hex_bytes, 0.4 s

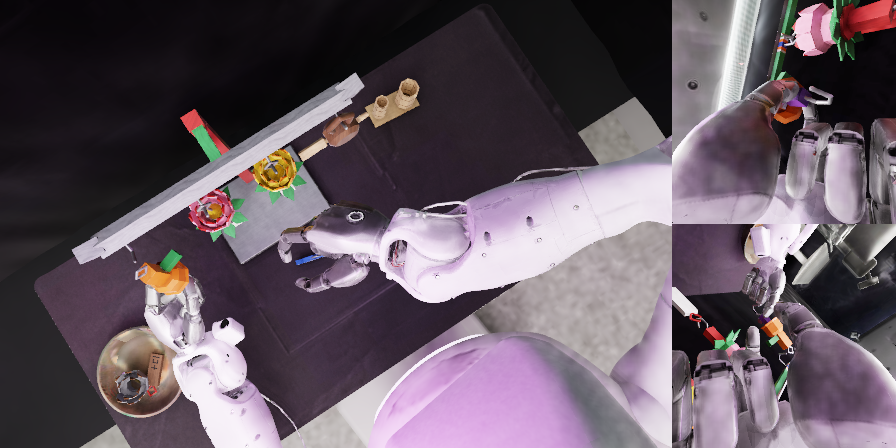R -58 724 -11, -59 67 -44, 50 -12 -86, 30, tips -52 -74 196, -47 -112 196, -27 -77 97, -7 -80 91, 11 -88 81. L -245 765 -23, 39 -54 75, -78 23 58, 12, tips -45 84 190, -45 105 190, -27 77 97, -6 80 92, 12 87 83. Camera 1045, 0 100 8, 100 0 0

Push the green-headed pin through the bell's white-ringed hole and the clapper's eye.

800800800800800800A948008008008008008008008008008008008008008008007F380B8187C37DE81BFFF800800800800800800800800800800800800800800800
